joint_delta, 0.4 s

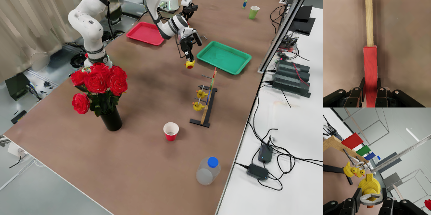R joints 73 48 -31 -105 -61 97 82, 560 -326 180, 52 -85 0, -42 -26 87, 38. L joints 5 0 -44 -168 5 163 -1, 236 342 20, -7 6 -100, -66 -75 0, 21. Camera 860 -1144 865, -31 50 -81, 87 50 -3

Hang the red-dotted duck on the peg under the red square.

R497503504505498499499462 L505523502513511514497480
